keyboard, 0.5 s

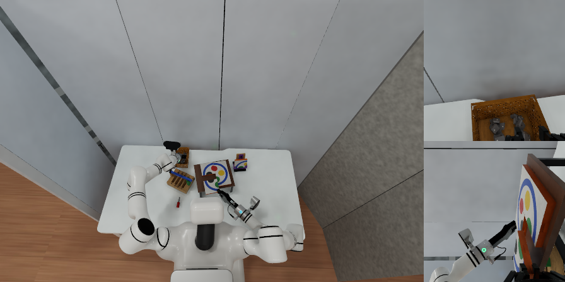R 32 1237 479, -72 1 70, 0 100 -1, 11. L -204 1284 749, 10 77 62, 99 0 -16, 29. Camera 1384, 0 83 55, 100 1 0

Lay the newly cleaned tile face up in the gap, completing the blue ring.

R> x11 L> r3 w1
